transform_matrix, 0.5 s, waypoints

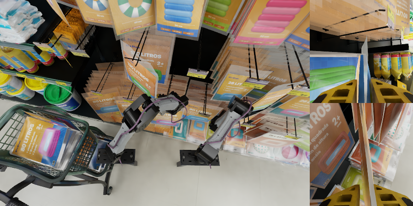R 256 -519 670, 22 -75 -62, -97 -26 -3, 12. L 336 29 907, 60 62 -50, -71 71 2, 13. Camera -78 4 1736, 42 2 -91, 2 -100 -1
right matrix: 0.138 -0.965 0.222 0.256 -0.606 -0.260 -0.752 -0.519 0.784 -0.031 -0.621 0.670; gripper: 0.012
left matrix: -0.365 -0.709 0.604 0.336 -0.339 0.705 0.623 0.029 -0.867 0.022 -0.498 0.907; gripper: 0.013

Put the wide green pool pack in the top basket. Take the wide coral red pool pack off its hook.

right matrix: 0.217 -0.963 0.161 0.183 -0.743 -0.270 -0.613 -0.490 0.633 0.014 -0.774 0.714; gripper: 0.000
left matrix: -0.288 -0.752 0.594 0.226 -0.409 0.657 0.633 0.071 -0.866 -0.061 -0.497 0.942; gripper: 0.000
